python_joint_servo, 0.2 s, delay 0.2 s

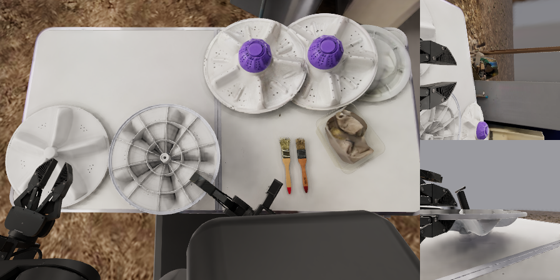R joints 30 -14 29 -96 -73 16 30, 205 96 75, 57 82 -5, -3 -4 -100, 15. L joints 39 84 -52 -88 28 -83 42, 212 407 201, 95 -26 -17, -27 -96 0, 30. Camera 148 57 892, 20 1 -98, 4 -100 0
right.servo_j([0.522, -0.241, 0.515, -1.667, -1.282, 0.275, 0.527])
right.gripper.move(0.015)
left.servo_j([0.686, 1.461, -0.914, -1.535, 0.489, -1.441, 0.732])
left.gripper.move(0.030)

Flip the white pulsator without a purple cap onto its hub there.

right.servo_j([0.468, -0.264, 0.582, -1.594, -1.319, 0.205, 0.545])
right.gripper.move(0.042)
left.gripper.move(0.032)
